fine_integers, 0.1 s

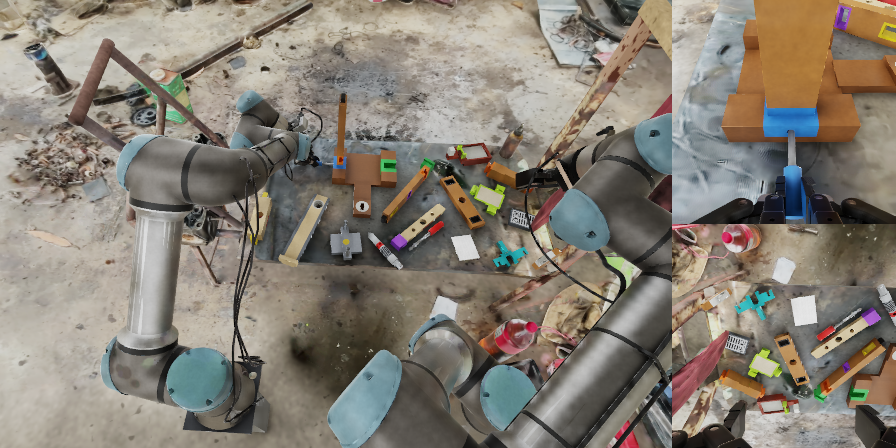R 375 -360 412, 48 0 -88, -3 100 -2, 88. L 746 147 32, 0 -61 -79, -100 1 -1, 16. Camera -135 47 1015, 54 1 -84, 6 -100 2
37534,-36012,41210,-498,26406,-156,8759,74618,14706,3196,18314,-18526,6342,1581

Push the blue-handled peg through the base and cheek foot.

37534,-36010,41212,-498,26406,-156,8760,74624,14315,3095,18336,-18518,6336,12
